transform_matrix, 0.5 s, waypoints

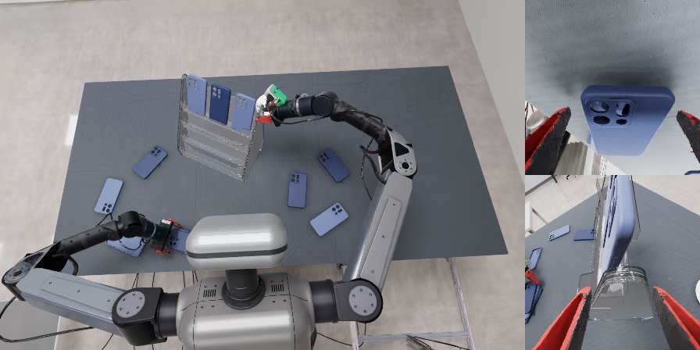R 585 -74 288, 24 80 -55, 83 -46 -31, 51. L 218 292 38, -11 -32 -94, 94 -35 0, 97. Camera 79 -44 1141, 32 -2 -95, -8 -100 -1
right matrix: 0.497 0.834 0.239 0.585 0.383 -0.458 0.802 -0.074 0.778 -0.307 -0.547 0.288; gripper: 0.051
left matrix: 0.331 0.937 -0.114 0.218 0.882 -0.350 -0.316 0.292 -0.336 0.004 -0.942 0.038; gripper: 0.097

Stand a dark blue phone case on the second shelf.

right matrix: 0.497 0.834 0.240 0.585 0.383 -0.459 0.802 -0.074 0.779 -0.306 -0.547 0.288; gripper: 0.038
left matrix: 0.333 0.936 -0.115 0.219 0.881 -0.352 -0.316 0.292 -0.336 0.004 -0.942 0.034; gripper: 0.058
